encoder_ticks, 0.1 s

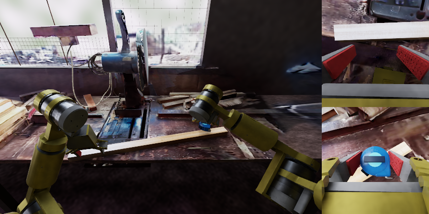R joints -34 99 -146 74 5 -101 -110, 686 -225 79, 57 -19 -80, -31 -95 0, 57. L joints -128 -106 126 -113 10 138 -41, 502 293 64, 37 7 -93, 18 -98 0, 83. Torso joints 107. Base. Camera 53 1 568, 85 0 -52, 0 -100 0
1660,3176,391,2887,2110,894,794,57,596,837,3479,759,2157,3617,1577,83,107,0,0,2048

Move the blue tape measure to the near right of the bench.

1627,3140,388,2993,2101,826,812,47,596,837,3479,758,2157,3617,1577,83,107,0,0,2048
